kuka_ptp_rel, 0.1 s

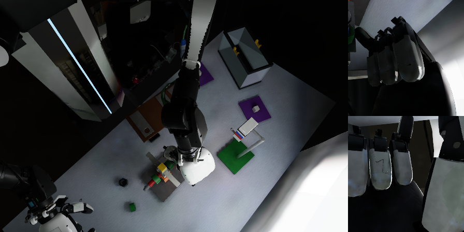R joints -68 -43 47 66 55 -61, 410 -292 74, 35 69 -63, -89 45 0, 43, tips 39 102 69, 40 34 75, 23 74 8, 39 72 -5, 53 72 -17. L joints 0 -90 79 -152 -62 -172, 452 28 173, -37 -56 -74, 88 6 -48, 36, tips 30 -103 72, 31 -41 75, 19 -74 9, 32 -73 -5, 47 -73 -20. Camera 541 -50 857, -27 23 -93, 65 76 0

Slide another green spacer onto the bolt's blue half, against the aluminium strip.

R: GRIP(47.8)
L: GRIP(46.2)
L: SET_thumb({thumb_x -0.2, thumb_y -1.1, thumb_z 0.2})
L: SET_index({index_x -0.1, index_y 1.2, index_z 0.3})
